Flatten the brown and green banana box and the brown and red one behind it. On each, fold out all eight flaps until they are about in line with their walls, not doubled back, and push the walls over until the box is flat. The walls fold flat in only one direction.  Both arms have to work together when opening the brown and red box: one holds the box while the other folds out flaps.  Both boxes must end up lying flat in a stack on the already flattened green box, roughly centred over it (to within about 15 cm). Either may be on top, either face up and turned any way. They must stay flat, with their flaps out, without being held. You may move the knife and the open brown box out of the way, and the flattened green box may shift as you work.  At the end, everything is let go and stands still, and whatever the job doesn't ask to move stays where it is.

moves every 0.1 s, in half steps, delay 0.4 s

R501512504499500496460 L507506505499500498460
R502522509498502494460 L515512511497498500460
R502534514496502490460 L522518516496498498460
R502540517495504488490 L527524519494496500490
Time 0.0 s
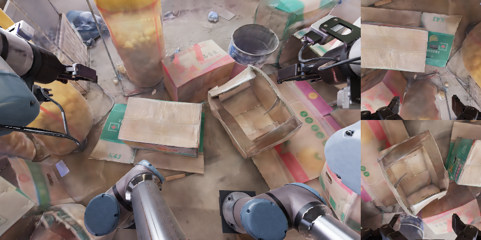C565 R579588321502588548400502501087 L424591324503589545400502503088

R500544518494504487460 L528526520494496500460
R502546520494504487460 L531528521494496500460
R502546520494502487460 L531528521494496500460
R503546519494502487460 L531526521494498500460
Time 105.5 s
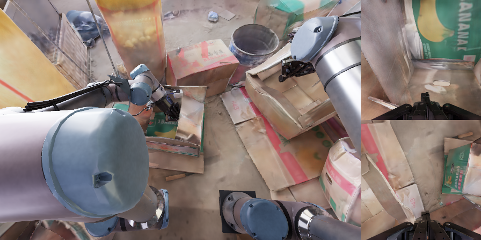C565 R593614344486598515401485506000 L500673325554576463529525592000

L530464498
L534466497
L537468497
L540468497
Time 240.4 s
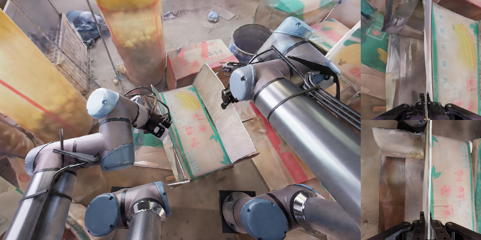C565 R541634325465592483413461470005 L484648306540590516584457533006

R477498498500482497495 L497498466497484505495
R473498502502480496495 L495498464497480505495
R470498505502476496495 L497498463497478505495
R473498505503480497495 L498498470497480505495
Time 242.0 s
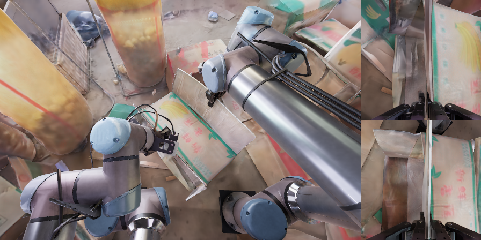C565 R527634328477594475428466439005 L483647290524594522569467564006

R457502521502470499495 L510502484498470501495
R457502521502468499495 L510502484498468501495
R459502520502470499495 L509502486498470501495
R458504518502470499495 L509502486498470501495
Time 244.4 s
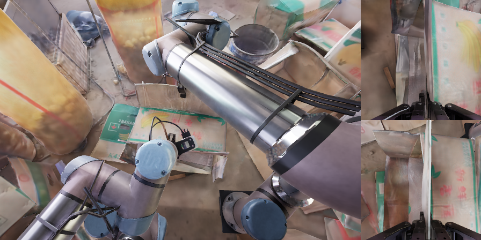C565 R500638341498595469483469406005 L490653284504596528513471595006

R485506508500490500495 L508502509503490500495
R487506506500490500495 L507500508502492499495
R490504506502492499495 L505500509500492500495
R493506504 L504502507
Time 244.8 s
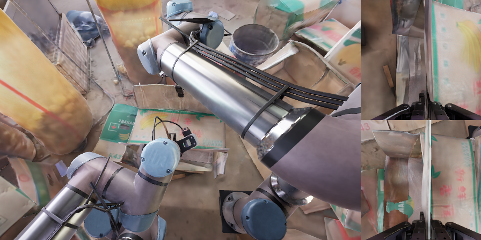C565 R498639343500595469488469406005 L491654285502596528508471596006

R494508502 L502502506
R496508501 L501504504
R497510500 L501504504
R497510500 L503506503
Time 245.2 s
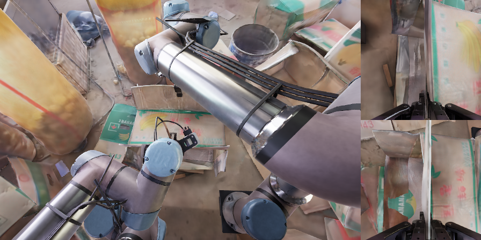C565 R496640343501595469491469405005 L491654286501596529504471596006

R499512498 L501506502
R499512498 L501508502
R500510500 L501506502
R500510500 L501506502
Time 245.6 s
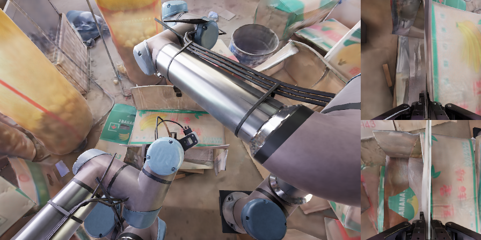C565 R496641344502595469492470405005 L491655286501596528503472596006

R500510500 L501506502
R500510500 L501506502
R502510499 L501506502
R500512497 L501508502
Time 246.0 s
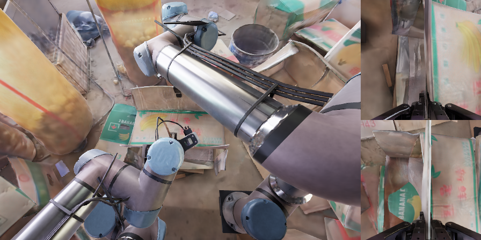C565 R496642344502595469492470405005 L491656286501596528503472596006

R500510497 L500506500
R500508497 L500504500
R500506497
R500506497
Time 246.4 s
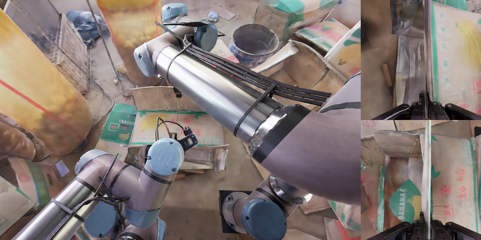C565 R496642344502595470492470405005 L491657286501596529503471596006

R500506497
R502504499
R502504499
R502504499
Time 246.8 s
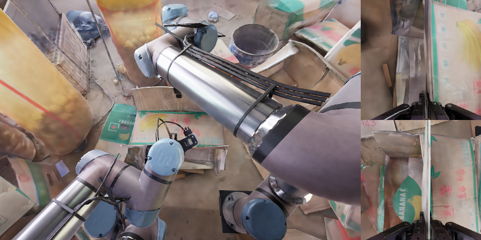C565 R496643344502595470492470405005 L491657286501596529503471596006

R500504497
R500504497
R500504497
R500504497
R500504497
R500504497
R489506499 L489500502
R476506500 L477500504
R466506501 L466502503
R457506503 L457502506
R462506502 L461502505
R459506502 L459502504
R457506500 L459502504
R455506500 L456502504
R453506501 L453502504
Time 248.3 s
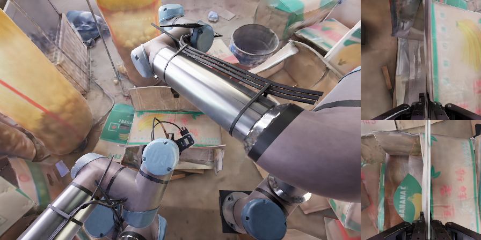C565 R492643344501595470492470405005 L487657287501596529503471596006

R460504500 L460500503
R459506502 L459502504
R456506501 L459502504
R453508501 L456504504
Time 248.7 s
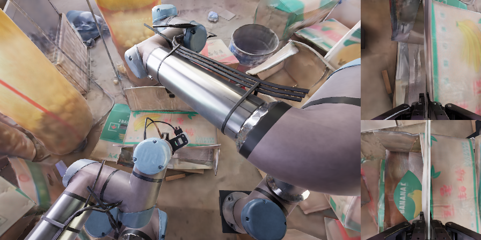C565 R487643345502595470492470405005 L482658287501596528503472596006

R452508502 L454506505
R459508502 L461504505
R462508502 L464506505
R462508502 L464506505
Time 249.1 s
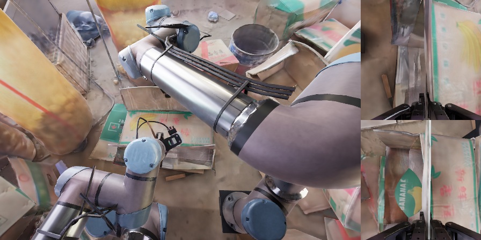C565 R482644345502595470492470405005 L477658287501596528503472596006

R463510500 L466506503
R464510502 L467506505
R466508501 L469506504
R469508501 L471506504
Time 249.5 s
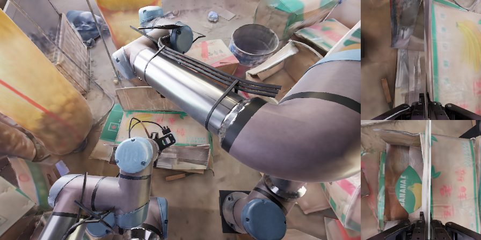C565 R477645345502595469492470405005 L472659288501596528503472596006

R472506501 L476504503
R474506501 L479504503
R477506501 L481504503
R479508500 L481504503
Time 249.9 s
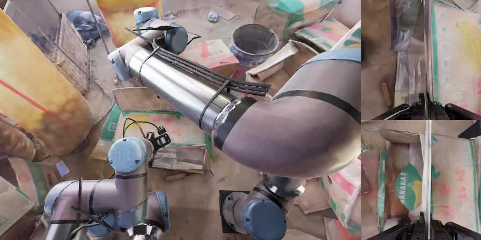C565 R473646346502595469492470405005 L468660288501596528503472596006

R482508500 L484504503
R482506500 L484504503
R483506499 L486504502
R484506500 L487504503
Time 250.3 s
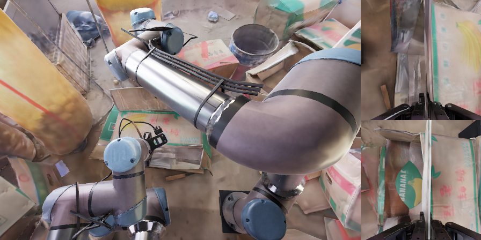C565 R470646346502595469492470405005 L466661288501596528503472596006

R484504500 L489502502
R486504499 L490502504
R487504501 L491502502
R489504499 L491502502
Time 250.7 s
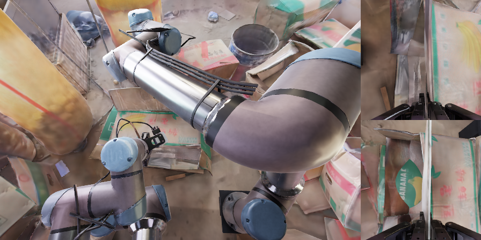C565 R469647346502595469492470405005 L464661289501596528503472596006

R489504499 L493502501
R489504499 L493502501
R489504499 L493502501
R489504499 L493502501
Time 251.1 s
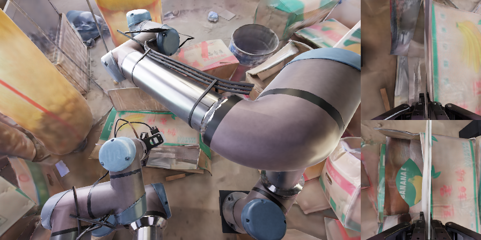C565 R467648346502595469492470405005 L463662289501596528503472596006

R489504499 L493502501
R489504499 L491502502
R489504499 L491502502
R489504499 L493500501
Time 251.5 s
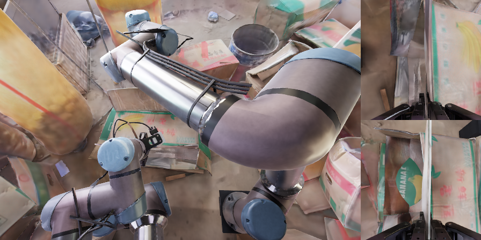C565 R466648346502595469492470405005 L462662289501596529503471596006

R492502499 L494500502
R494502500
R496502498
hold
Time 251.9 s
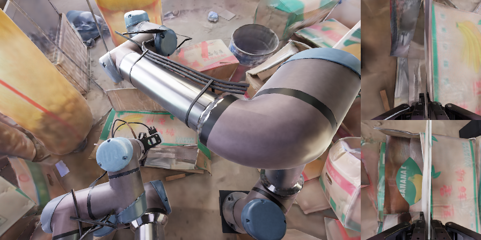C565 R465648346502595469492470405005 L461662289501596528503472596006

hold
hold
L501498502502502499535
L501498502502502499535
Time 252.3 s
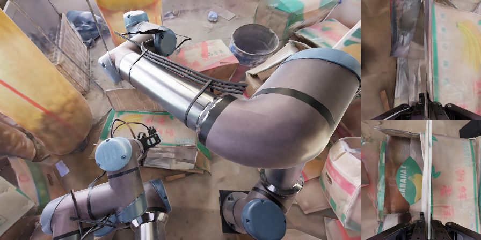C565 R465648346502595469492470405005 L460662289501596528503472596006

L501498502502500499535
L501498502502500499535
L500500500500500500521
L500500500500500500506
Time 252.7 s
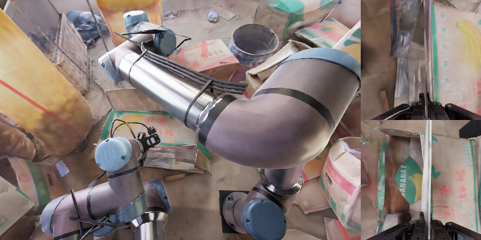C565 R465648346502595469492470405005 L460662289501596528504472596006

hold
hold
hold
hold
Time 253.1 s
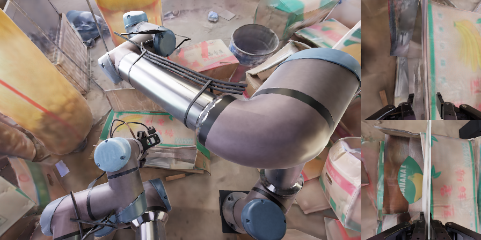C565 R464648346502595469492469405005 L460662289501596529504471596041

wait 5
L499488496
L498476494
L496466490
L495456488
L495452488
L495450488
L495450488
L495456488
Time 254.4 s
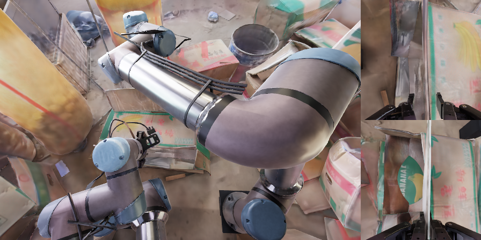C565 R465649346502595469492470405005 L460660288501596529504471596040

L486468493499502498500
L475476498495504497500
L464484502490506495500
L459488504489506494500
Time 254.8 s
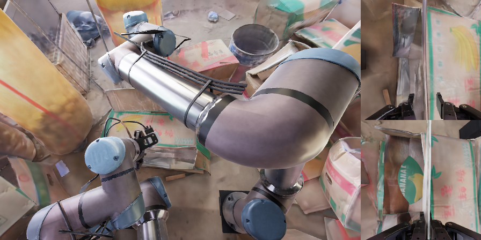C565 R465649346502595469492470405005 L459654287501596529504471596040

L454490505488508492500
L454492505488508492500
L454492505488508492500
R491504502 L454494508488506492500
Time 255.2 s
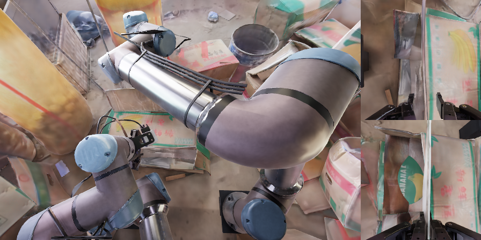C565 R465649346502595469492470405005 L456652286503597526505474596040

R484508503 L454496508488506492500
R476512503 L453498510488506492500
R470512505 L451498508488506492500
R467514505 L451500508486508493500
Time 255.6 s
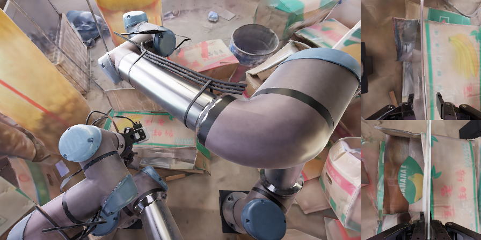C565 R465649346502595469492470405005 L450651287506598521508479597040

R464514505 L451500508486508493500
R464514505 L451500508488508495500
R467512505 L457500508489506494500
R467514505 L457498508490506495500
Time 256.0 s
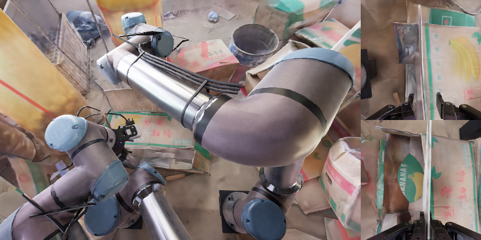C565 R462650346502595469492469405005 L445651288510598515509484598040

R467514505 L454498508489506494500
R467516505 L454498508489506494500
R466516506 L451500508489506494500
R466518506 L451500508489506494500
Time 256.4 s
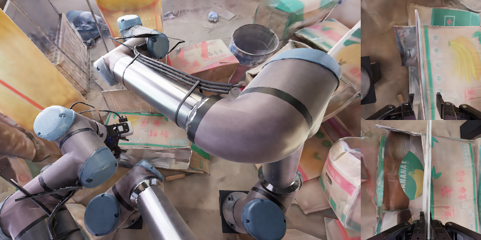C565 R458652347502595469492469405005 L439651289513599509512489599040

R464518505 L450500509488506495500
R464518505 L450500509488508495500
R467514505 L454498508489506494500
R470516505 L454498508489506494500
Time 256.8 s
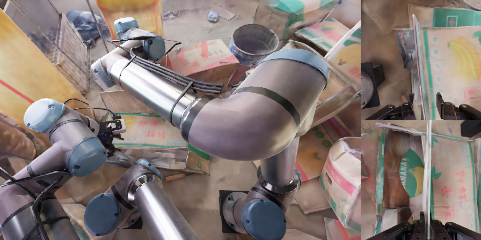C565 R455654347503595469492469405005 L434651290516599504515493599040

R470516505 L454498508489506494500
R470518505 L454500508489506494500
R467520505 L453500510488506495500
R467520505 L450500509488508495500
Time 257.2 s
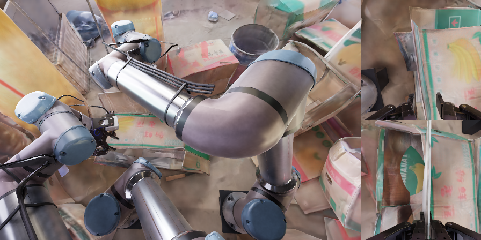C565 R451657347503595469492469405005 L429652291518598499517498598040

R467520505 L450500509488508495500
R467520505 L450498509488508495500
R470518505 L454498508489506494500
R473518505 L454498508489506494500
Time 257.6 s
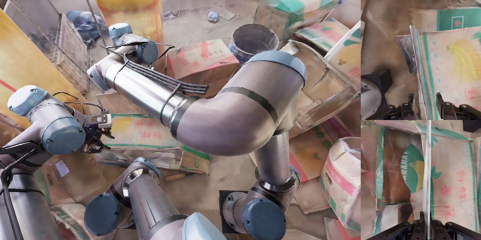C565 R448660348503595469492469405005 L423652292521598493520502598040

R473520505 L456498507489506494500
R473522505 L454500508489506494500
R473522505 L451500508489506494500
R473524505 L451500508489506494500
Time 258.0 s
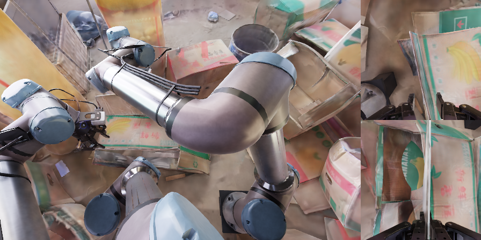C565 R445662348503595469492469405005 L417652293523597488523507597040

R473524505 L451500508486506493500
R473524505 L451498508486506493500
R474520504 L456498507489506494500
R476520505 L456498507489506494500
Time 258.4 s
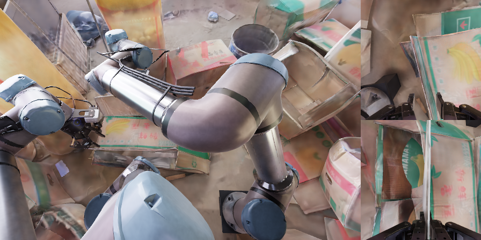C565 R442665348503595469492469405005 L412652294525595483526511596040

R477522504 L454498508489506494500
R477524504 L454500508489506494500
R477526504 L451500508488508495500
R477526504 L451500508488508495500
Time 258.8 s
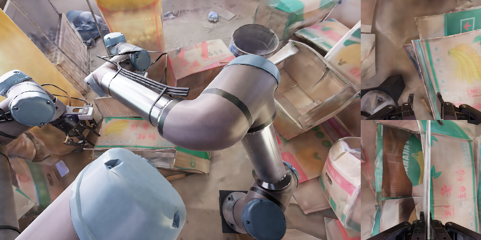C565 R440669349503595469492469405005 L407652295527593477529515595040

R476526505 L450500509486508493500
R476526505 L450498509488506492500
R478524506 L457498508489506494500
R477526504 L467498505493504495500
